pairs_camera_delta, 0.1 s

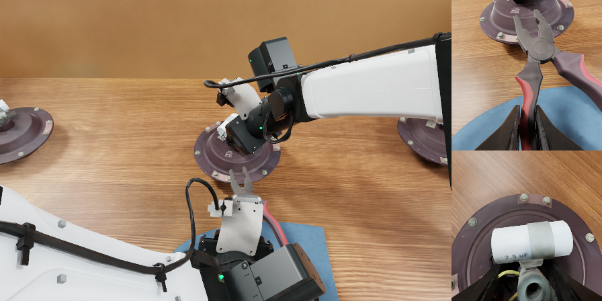R 24 -29 624, -41 21 89, 69 -56 45, 39. L 14 135 505, 3 -25 97, 100 10 0, 15. Camera 531, -1 -67 -74

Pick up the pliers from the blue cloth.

R: position x=+0 y=+2 z=-2 rotation rx=-0.4 ry=-0.1 rz=-0.6 grip=-11 | L: position x=-11 y=+15 z=+12 rotation rx=-2.1 ry=-2.1 rz=+2.7 grip=-15
